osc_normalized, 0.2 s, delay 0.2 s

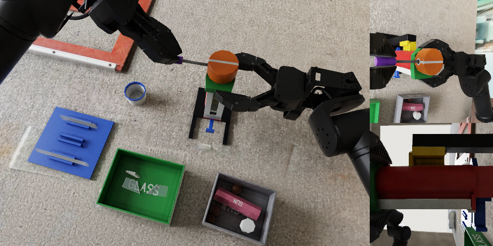R 509 9 237, -5 100 0, -100 -5 -3, 76. L 510 112 284, 0 -69 -72, -100 -5 5, 15. Camera 157 -5 761, 40 10 -91, 25 -97 0

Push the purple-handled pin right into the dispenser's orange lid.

[0.000, 0.000, 0.000, 0.000, 0.000, 0.000, -0.22, 0.000, 0.000, 0.000, 0.000, 0.000, 0.000, 0.99]
